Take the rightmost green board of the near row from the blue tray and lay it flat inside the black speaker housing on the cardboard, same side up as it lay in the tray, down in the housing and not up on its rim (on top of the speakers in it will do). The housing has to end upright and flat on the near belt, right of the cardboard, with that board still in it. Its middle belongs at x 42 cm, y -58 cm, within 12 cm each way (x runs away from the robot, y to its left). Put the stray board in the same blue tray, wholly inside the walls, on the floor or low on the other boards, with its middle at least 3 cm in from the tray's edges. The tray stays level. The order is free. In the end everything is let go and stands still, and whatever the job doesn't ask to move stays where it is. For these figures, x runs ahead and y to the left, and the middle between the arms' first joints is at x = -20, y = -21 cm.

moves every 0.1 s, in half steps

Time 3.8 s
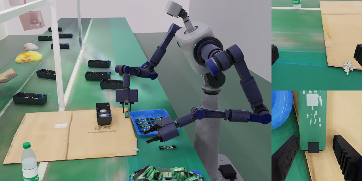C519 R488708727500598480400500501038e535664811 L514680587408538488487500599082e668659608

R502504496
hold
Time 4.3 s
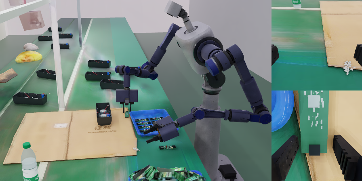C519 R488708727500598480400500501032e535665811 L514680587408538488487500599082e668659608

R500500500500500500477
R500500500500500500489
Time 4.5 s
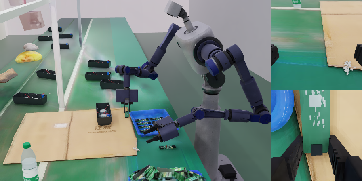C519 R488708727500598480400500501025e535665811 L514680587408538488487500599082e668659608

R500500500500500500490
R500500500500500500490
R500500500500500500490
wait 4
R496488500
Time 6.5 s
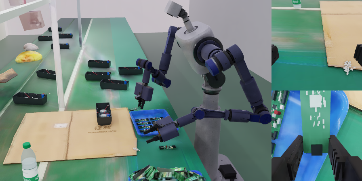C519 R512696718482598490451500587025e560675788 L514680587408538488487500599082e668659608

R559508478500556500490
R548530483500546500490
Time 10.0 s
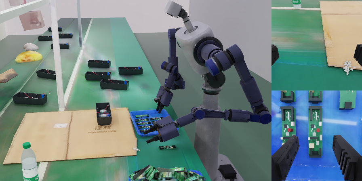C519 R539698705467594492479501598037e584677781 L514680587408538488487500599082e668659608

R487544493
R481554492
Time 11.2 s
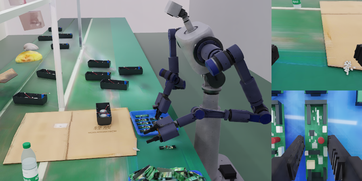C519 R537708703467594493480500598025e586678783 L514680587408538488487500599082e668659608

R500500500500500498490
R500500500500500500490
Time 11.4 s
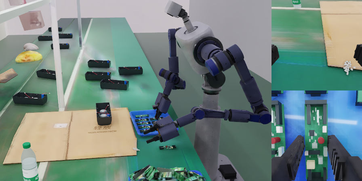C519 R537708703467594493480500598025e586678783 L514680587408538488487500599082e668659608

hold
hold
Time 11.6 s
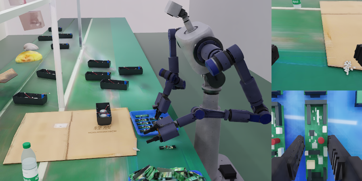C519 R537708703467594493480500598025e586678783 L514680587408538488487500599082e668659608

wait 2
R498488500
R498476500500498500490
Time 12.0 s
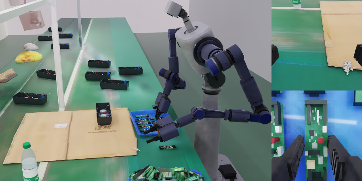C519 R537707704467594493480500598025e585678783 L514680587408538488487500599082e668659608

R492450499500492500490
R484428500500486500490
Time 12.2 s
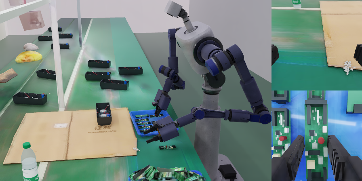C519 R536701704468594492475499597025e583677781 L514680587408538488487500599082e668659608

R447428503500470500490
R413436505500456500490
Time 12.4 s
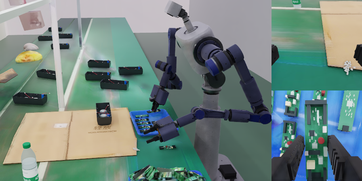C519 R532695703469594489465500594025e578676779 L514680587408538488487500599082e668659608

R395446507498452500490
R391454509498448500490
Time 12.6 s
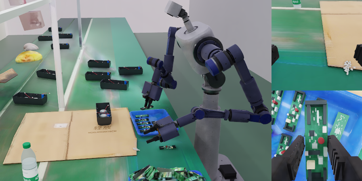C519 R518688704473594481443500582025e565674780 L514680587408538488487500599082e668659608

R386462511500448500490
R384466510500450500490
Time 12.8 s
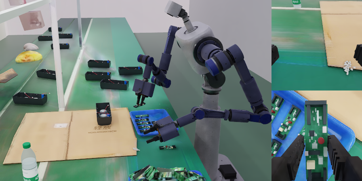C519 R509685705476594477431500572025e557673781 L514680587408538488487500599082e668659608

R384474510498448500490
R382482510498446500490
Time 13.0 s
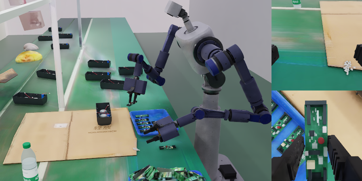C519 R493682706483594472414500551025e544667784 L514680587408538488487500599082e668659608

R380490512500448500490
R382494512500448500490
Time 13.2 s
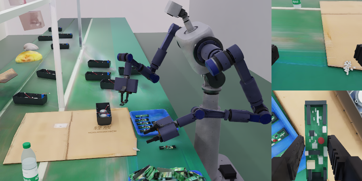C519 R481682707489594469405500532025e534662787 L514680587408538488487500599082e668659608

R384502512500448500490
R382504510498450500490
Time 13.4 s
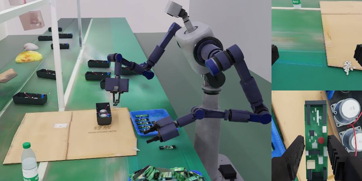C519 R468682708496594467401500512025e525655788 L514680587408538488487500599082e668659608

R398506510498456500490
R415508509500464500490
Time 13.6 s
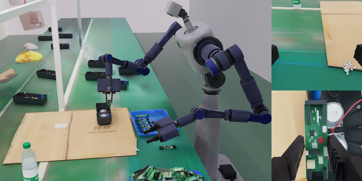C519 R458684710501594467400500495025e518648788 L514680587408538488487500599082e668659608

R443504504500476500490
R466500503500488500490
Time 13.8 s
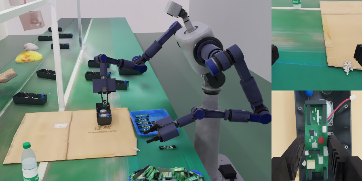C519 R452684710504594467401500488025e514643787 L514680587408538488487500599082e668659608

R484500500
hold
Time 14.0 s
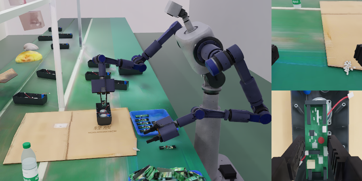C519 R451684711505594467401500487025e513642787 L514680587408538488487500599082e668659608

hold
hold
R499506490
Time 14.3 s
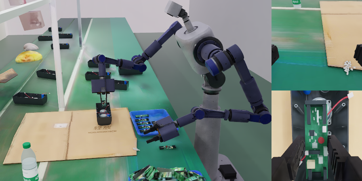C519 R451684711505594467401500487025e513642787 L514680587408538488487500599082e668659608

R498510482
R497530474500496500490
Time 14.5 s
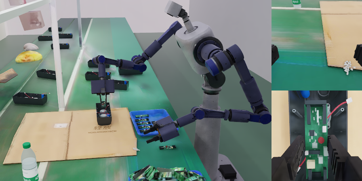C519 R450686708504594467401500486025e513641784 L514680587408538488487500599082e668659608

R495548465
R498546480
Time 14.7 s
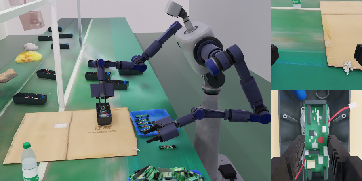C519 R450691704505594467401500485025e513641782 L514680587408538488487500599082e668659608

R500542496
R500532500
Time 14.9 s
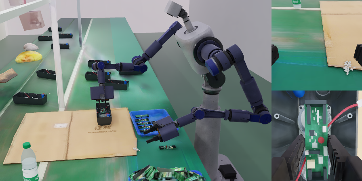C519 R450695704505594467401500485025e514642782 L514680587408538488487500599082e668659608

R502522500
R500510500
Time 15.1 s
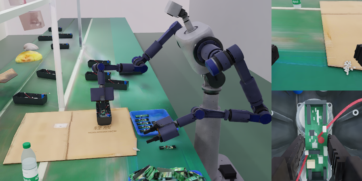C519 R450697704505594467401500485025e515642782 L514680587408538488487500599082e668659608

hold
hold
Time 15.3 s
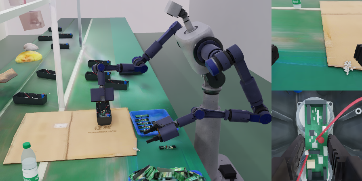C519 R450697704505594467401500485025e515642782 L514680587408538488487500599082e668659608

hold
hold
R500500500500500500514
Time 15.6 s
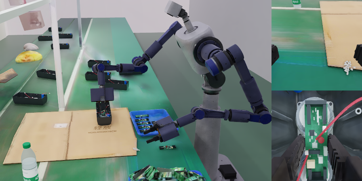C519 R450697704505594467401500485025e515642782 L514680587408538488487500599082e668659608

R500500500500500500510
hold
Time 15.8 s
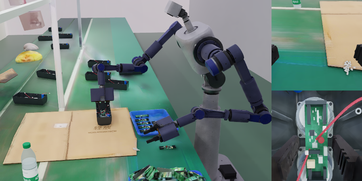C519 R450697704505594467401500485035e515642782 L514680587408538488487500599082e668659608

hold
hold
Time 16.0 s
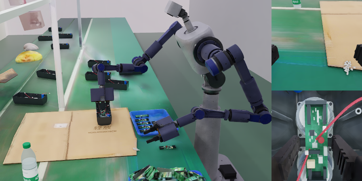C519 R450697704505594467401500485035e515642782 L514680587408538488487500599082e668659608

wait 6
R500490504
R499478508
